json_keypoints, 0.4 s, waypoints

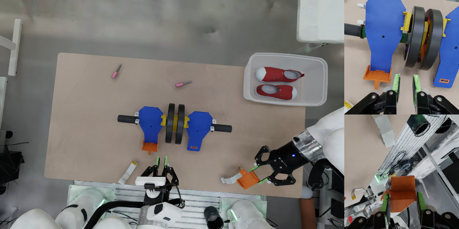R 286 -307 195, -66 49 -57, -75 -52 42, 42. L 306 36 177, 71 -5 -70, 4 -99 12, 19. Camera 448 11 819, 5 0 -100, 8 -100 0
{"right": {"points": [365.5, -365.2, 263.6, 309.5, -290.8, 181.9, 263.5, -322.6, 207.7]}, "left": {"points": [220.9, 42.2, 261.3, 306.8, 16.2, 179.2, 305.0, 55.2, 174.5]}}

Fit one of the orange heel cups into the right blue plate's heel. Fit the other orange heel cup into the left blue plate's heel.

{"right": {"points": [398.7, -318.5, 272.3, 329.9, -240.0, 212.0, 315.1, -244.9, 226.4]}, "left": {"points": [234.6, 2.2, 302.9, 317.1, -25.6, 218.0, 313.2, 12.7, 210.7]}}
